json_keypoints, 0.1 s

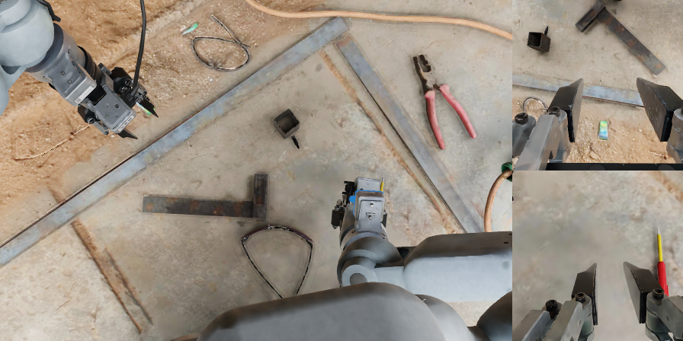R 261 -183 35, 46 -13 -88, -27 -96 0, 24. L 412 147 251, -30 -38 -87, -55 82 -17, 45. Camera 109 27 1451, 16 -3 -99, -19 -98 0
{"right": {"points": [205.5, -167.5, 140.1, 266.5, -161.6, 34.6, 254.5, -204.3, 34.6]}, "left": {"points": [447.1, 193.6, 356.0, 393.5, 174.1, 245.5, 429.6, 120.9, 256.7]}}

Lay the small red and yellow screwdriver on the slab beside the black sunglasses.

{"right": {"points": [195.7, -178.0, 140.9, 256.3, -172.1, 35.2, 244.3, -214.0, 35.0]}, "left": {"points": [446.8, 193.5, 356.1, 392.9, 174.5, 245.5, 429.6, 120.4, 256.9]}}
